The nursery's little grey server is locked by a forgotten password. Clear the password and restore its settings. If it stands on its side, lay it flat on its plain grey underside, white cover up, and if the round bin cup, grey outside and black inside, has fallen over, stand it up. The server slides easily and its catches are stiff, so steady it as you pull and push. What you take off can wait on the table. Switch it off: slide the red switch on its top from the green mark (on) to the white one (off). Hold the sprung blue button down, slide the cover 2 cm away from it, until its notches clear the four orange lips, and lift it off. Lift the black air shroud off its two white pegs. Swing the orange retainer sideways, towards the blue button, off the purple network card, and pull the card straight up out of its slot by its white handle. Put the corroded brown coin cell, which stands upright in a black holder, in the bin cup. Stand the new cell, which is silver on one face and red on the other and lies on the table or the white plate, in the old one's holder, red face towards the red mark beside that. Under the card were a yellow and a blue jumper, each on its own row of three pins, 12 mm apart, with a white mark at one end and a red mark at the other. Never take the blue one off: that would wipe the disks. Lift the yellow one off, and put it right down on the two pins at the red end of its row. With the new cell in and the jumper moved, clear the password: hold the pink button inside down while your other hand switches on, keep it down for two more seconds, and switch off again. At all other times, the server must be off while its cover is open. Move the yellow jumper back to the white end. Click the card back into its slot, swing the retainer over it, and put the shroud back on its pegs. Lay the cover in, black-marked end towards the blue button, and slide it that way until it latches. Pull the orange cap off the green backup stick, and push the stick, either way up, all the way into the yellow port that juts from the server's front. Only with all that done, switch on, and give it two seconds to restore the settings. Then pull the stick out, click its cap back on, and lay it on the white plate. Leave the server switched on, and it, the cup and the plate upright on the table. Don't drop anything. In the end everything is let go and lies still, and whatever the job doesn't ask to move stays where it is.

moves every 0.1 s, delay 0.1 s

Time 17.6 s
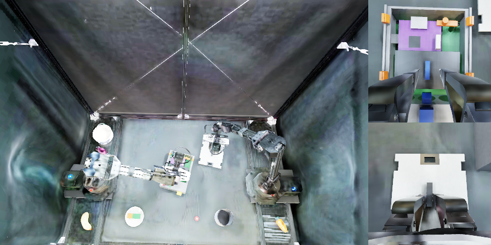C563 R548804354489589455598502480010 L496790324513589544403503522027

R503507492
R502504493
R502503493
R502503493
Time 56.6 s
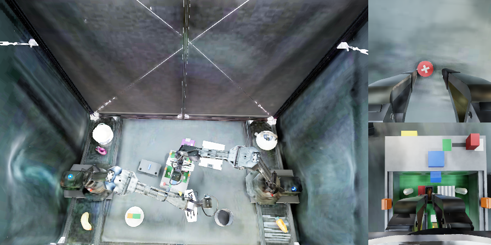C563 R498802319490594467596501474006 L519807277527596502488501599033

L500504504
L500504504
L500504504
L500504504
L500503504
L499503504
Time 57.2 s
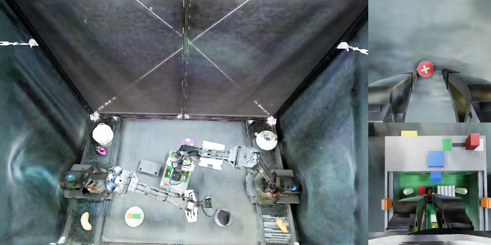C563 R498802319490594467596501474006 L519807277527596502488501599033

L499503504
L499503504
L499502503
L499502503
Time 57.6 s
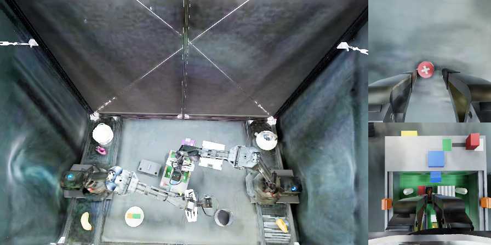C563 R498802319490594467596501474006 L519807278527596502488501599033

L499502502
L499502502
L499502501
hold
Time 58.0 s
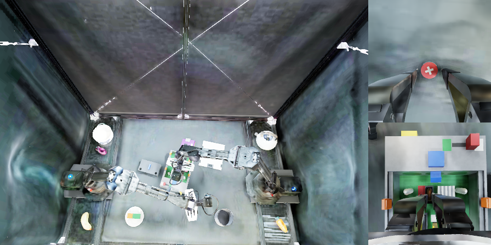C563 R498802319490594467596501474006 L519808278526597503487501599033

hold
hold
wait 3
R499494501501501501495 L499499499500500500476
R499489501501500502495 L499499499500500500476
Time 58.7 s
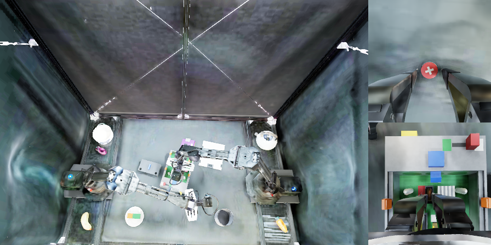C563 R498802319490594467596501474006 L519808279526597503487500599023

R498476500 L499499498500500500487
R496464500500500503495 L500499497500500500488
R496454501500501503495 L500499498500500500488
R494449501501501504495 L500499498
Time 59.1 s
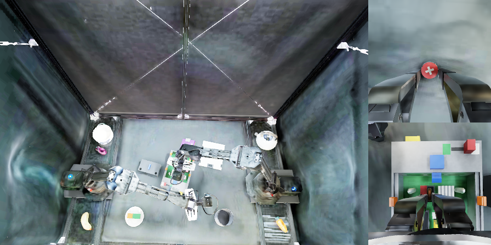C563 R499795319491594467597500474006 L519808279526597503487500599022

R493461502501500504495 L500499498
R497464501501500504495 L498486499503497498490
R502462500502501503495 L497474500506494496490
R515465498503502502495 L497473499507493494490
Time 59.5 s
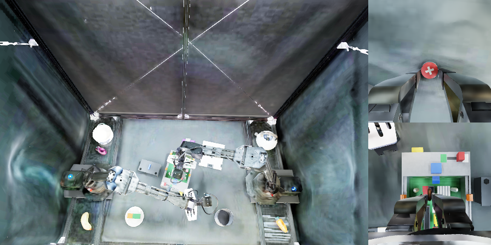C563 R500785319491594468596500474006 L518806279526596507483497598022

R525474496503503502495 L498479498507493494490
R534484493504503501495 L498487499507494494490
R536489491504503500495 L497489501508493494490
R537491489504503500495 L497488501508492493490
